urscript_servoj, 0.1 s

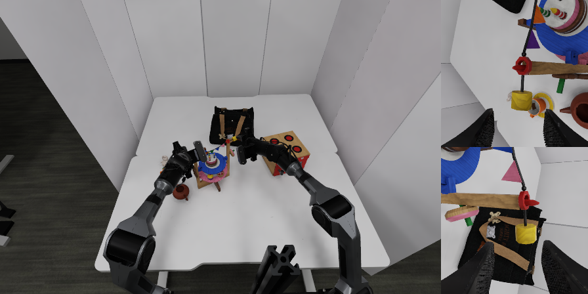R joints 23 122 -111 22 22 -112, 546 4 271, 71 53 -47, 42 21 88, 41. L joints -19 89 -81 27 43 36, 448 235 284, 72 9 -69, -63 -34 -70, 41. Camera -129 78 961, 68 1 -73, 0 -100 -2
servoj([0.4038, 2.1211, -1.9420, 0.3793, 0.3913, -1.9503]) # right
rq_move(151) # right
servoj([-0.3266, 1.5483, -1.4161, 0.4787, 0.7431, 0.6364]) # left
rq_move(150) # left

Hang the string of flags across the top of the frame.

servoj([0.3474, 1.9940, -1.7667, 0.5681, 0.4079, -1.9725]) # right
rq_move(149) # right
servoj([-0.2661, 1.4470, -1.3244, 0.2578, 0.7609, 0.7602]) # left
rq_move(148) # left
